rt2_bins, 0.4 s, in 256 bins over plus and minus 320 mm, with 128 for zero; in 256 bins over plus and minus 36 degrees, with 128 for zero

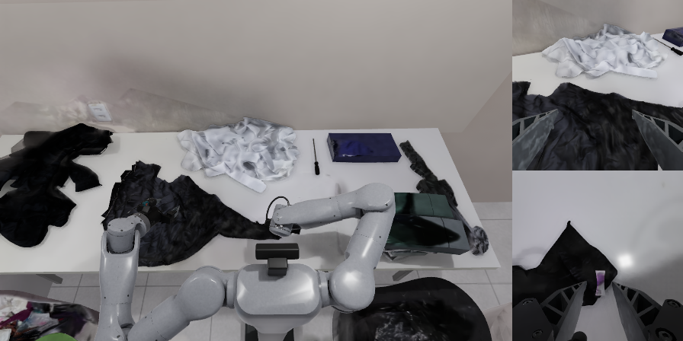R 315 -51 47, 27 -8 -96, -31 -95 -1, 28. L 353 395 206, 76 -32 -57, -38 -92 1, 83. Camera -200 39 1247, 56 1 -83, -1 -100 -2

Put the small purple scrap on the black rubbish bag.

0 127 128 122 128 129 128 167 128 128 128 128 128 128 0
